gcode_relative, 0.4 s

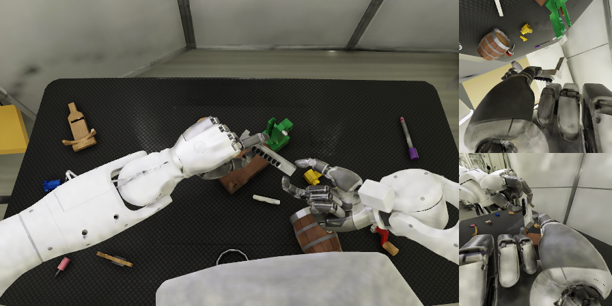R 409 -71 202, 51 84 19, 48 -46 75, 34, tips -42 -76 199, -38 -116 199, -18 -77 99, 1 -78 93, 19 -85 82. L 455 2 217, 39 -70 -60, 48 -40 78, 18, tips -43 85 194, -44 111 196, -21 74 101, -1 77 95, 18 83 84. Camera 176 52 786, 42 0 -91, 1 -100 0

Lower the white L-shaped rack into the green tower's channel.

T1 G91 G1 X2.4 Y3.6 Z0.6 A0.0 B0.0 C0.0 S32.1
T2 G91 G1 X0.0 Y0.0 Z0.0 A0.0 B0.0 C0.0 S0.0
